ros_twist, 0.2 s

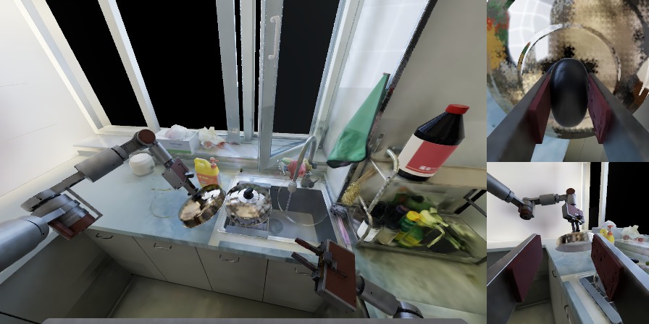R 301 -154 465, 46 86 22, 88 -47 -1, 42. L 573 247 449, -15 -48 -86, -94 -19 27, 26. Base. Camera 55 0 972, 82 2 -58, 1 -100 -3

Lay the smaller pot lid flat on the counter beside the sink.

right_twist: {linear: {x: 0.000, y: 0.000, z: 0.000}, angular: {x: 0.00, y: 0.00, z: 0.00}}
right_gripper: {position: 0.042}
left_twist: {linear: {x: 0.029, y: 0.035, z: -0.030}, angular: {x: 0.23, y: -0.08, z: -0.01}}
left_gripper: {position: 0.000}
cmd_vel: {linear: {x: 0.000, y: 0.000}, angular: {z: 0.00}}
